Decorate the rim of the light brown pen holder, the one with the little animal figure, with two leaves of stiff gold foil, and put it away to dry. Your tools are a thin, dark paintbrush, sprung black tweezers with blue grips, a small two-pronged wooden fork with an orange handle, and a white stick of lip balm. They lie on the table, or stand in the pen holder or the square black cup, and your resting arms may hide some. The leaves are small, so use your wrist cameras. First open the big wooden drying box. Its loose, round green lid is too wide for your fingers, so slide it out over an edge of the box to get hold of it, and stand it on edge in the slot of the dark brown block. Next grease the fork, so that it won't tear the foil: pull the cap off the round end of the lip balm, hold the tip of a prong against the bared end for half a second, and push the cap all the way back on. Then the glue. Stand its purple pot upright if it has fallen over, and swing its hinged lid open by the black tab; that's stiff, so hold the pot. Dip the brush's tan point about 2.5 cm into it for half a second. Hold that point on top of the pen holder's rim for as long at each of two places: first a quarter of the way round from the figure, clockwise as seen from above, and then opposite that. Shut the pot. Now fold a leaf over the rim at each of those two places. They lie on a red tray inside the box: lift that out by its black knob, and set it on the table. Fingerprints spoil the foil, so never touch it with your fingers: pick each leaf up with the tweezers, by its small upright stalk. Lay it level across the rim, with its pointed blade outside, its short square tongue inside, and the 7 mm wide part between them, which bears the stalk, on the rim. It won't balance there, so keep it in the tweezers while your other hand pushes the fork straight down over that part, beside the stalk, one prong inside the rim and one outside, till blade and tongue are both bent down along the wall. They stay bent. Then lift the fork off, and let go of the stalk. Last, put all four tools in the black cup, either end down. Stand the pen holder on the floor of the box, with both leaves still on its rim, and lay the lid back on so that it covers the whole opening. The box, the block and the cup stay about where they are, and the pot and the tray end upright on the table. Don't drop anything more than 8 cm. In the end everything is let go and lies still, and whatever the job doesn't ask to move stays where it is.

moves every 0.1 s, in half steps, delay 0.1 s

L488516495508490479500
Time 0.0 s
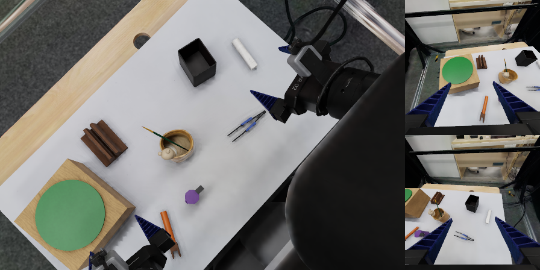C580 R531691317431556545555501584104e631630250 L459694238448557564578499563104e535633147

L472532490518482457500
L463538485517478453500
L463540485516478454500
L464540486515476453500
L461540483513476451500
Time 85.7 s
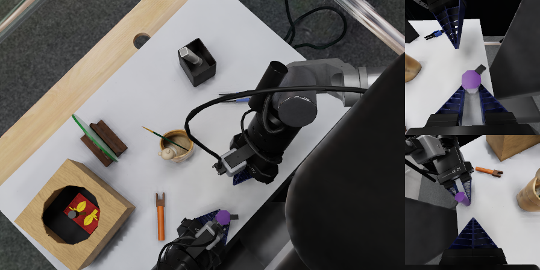C580 R518733262462573443441528575000e603651298 L514745245557554561573500432031e471647170

R520512440513450534500e479480561
R520514440513450534500e441458615
R519512467510468518500
R514506488503488503500
hold
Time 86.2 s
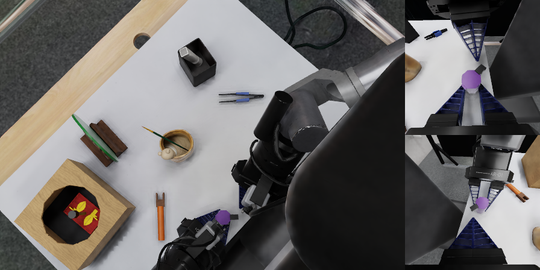C580 R522735249467571437412500547000e596646312 L514745245557554561573500432031e471647170

hold
hold
hold
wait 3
R496506490500510500500
R494514481500522500500
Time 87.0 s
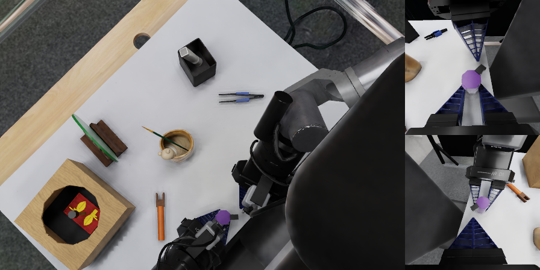C580 R522736248466571438412500547000e596646312 L514745245557554561573500432031e471647170

R492516475499518498500
R489516481498512501500e486508496
R487518488500506500500e471502509
R497520484
R492510491
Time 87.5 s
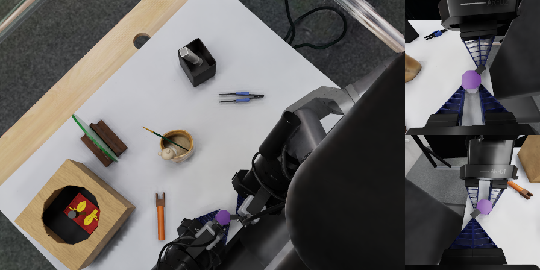C580 R520740243460571442418500557000e595648309 L514745245557554561573500432031e471647170

R499504498
R500490500
R500480500
R498474501e502488517
R497474503e500488518
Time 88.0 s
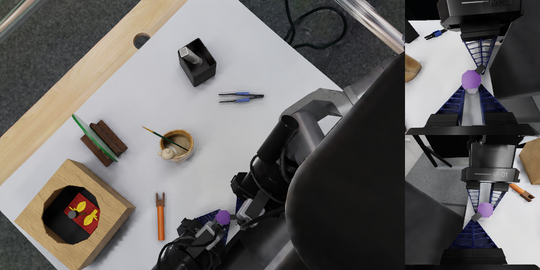C580 R520739243461571442418501557000e595649309 L514745245557554561573500432031e471647170

R495472497
R493474495
R489476499
R487478501
R486480502
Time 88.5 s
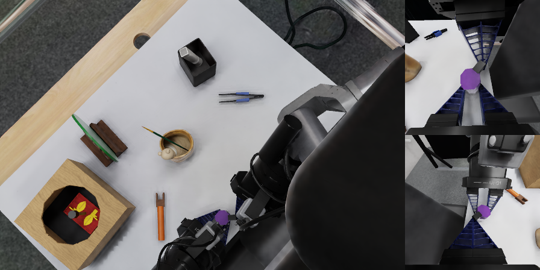C580 R519733243461571442417501556000e595647311 L514745245557554561573500432031e471647170

R484482503
R481482503
R481482503
R481484503
R480484501
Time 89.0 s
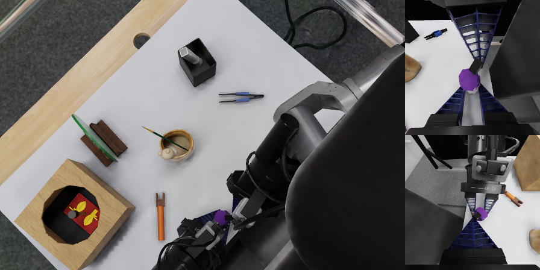C580 R517730243461571442417501556000e594647312 L514745245557554561573500432031e471647170

R479484503
R479486503
R479488503
R479488500
R477488501
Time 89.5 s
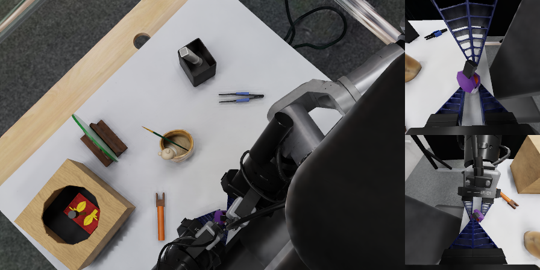C580 R514728243461571442417501556000e592647312 L514745245557554561573500432031e471647170

R477488501
R477488504
R480490504
R481494503
R483496504
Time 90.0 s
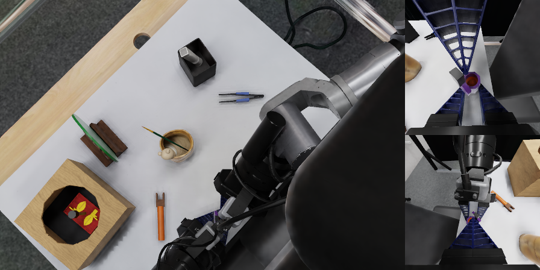C580 R510726243461571441417501556000e590647313 L514745245557554561573500432031e471647170

R483496504
R481494506
R486496505
R490496504
R493498504
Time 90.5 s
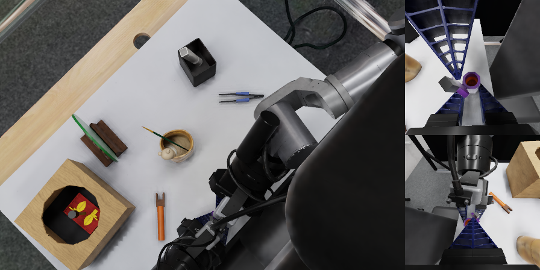C580 R508726243461571441417501556000e588647313 L514745245557554561573500432031e471647170

R493498504
R493496504
R493496504
R493496504
R493496504
R493496504
R496498501
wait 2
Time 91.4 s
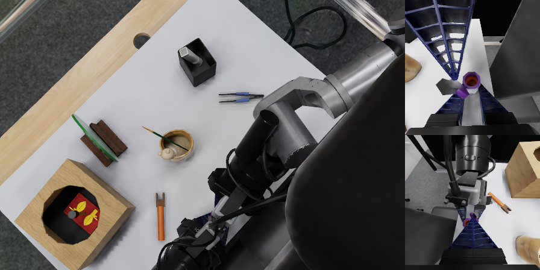C580 R507726244460571442418501557000e588647313 L514745245557554561573500432031e471647170

hold
R507496505
R517492507
R527474522 L500500500500500500524
R530458535 L500500500500500500524
R492472558497524497524 L500500500500500500520
R455492574492546494524
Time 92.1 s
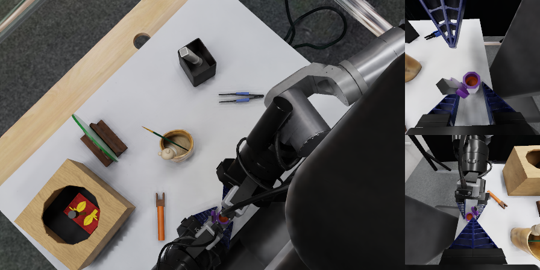C580 R510720250458571443420501560004e593644317 L514745245557554561573500432052e471646169

R444502578489552494517 L487488485
R443506581486552493500 L472474471
R442504580483552496500 L466470464
R443504581482552497500 L471468467
R443504581479550500500 L483482480
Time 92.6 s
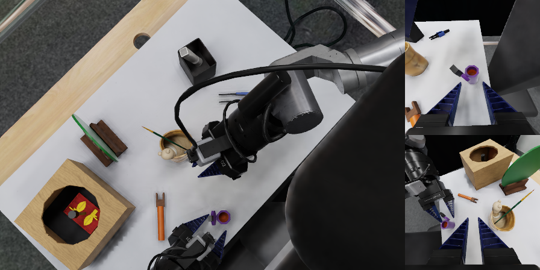C580 R496719268440567457451512586024e597645314 L509741241557554561573500432053e468643166

R443504581476550503500 L495494494
R445506583474550504500e493518474
R446506581473548505500e485518476
R470506550484528503500
R495506515497506500500
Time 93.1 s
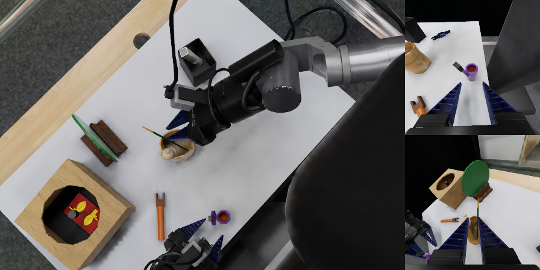C580 R480719290421557475494533594024e595649308 L507739238557554561573500432053e466640163

hold
hold
R504504499
R504504499
R503504497
